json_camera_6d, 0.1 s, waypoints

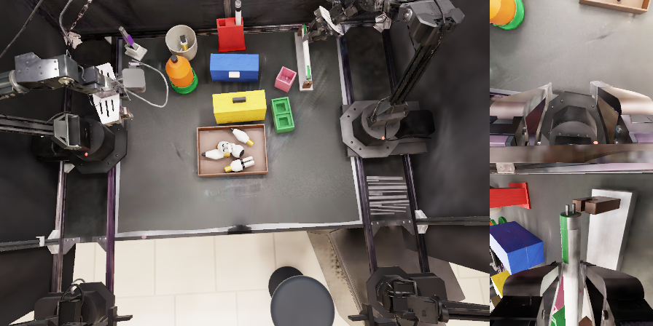R 217 -436 1051, -72 29 63, 68 9 73, 17. L -319 -151 810, 15 16 98, 21 96 -18, 42. Camera 1020, 0 -19 -98
{"right": {"position": [0.217, -0.436, 1.051], "rotation": [-0.153, -0.953, 0.261, 0.679, 0.090, 0.728], "gripper": 0.017}, "left": {"position": [-0.319, -0.151, 0.810], "rotation": [0.967, -0.231, -0.107, 0.210, 0.960, -0.184], "gripper": 0.042}}

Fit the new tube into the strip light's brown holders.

{"right": {"position": [0.219, -0.430, 1.052], "rotation": [-0.152, -0.951, 0.268, 0.680, 0.096, 0.727], "gripper": 0.000}, "left": {"position": [-0.319, -0.151, 0.810], "rotation": [0.967, -0.234, -0.103, 0.212, 0.960, -0.184], "gripper": 0.042}}
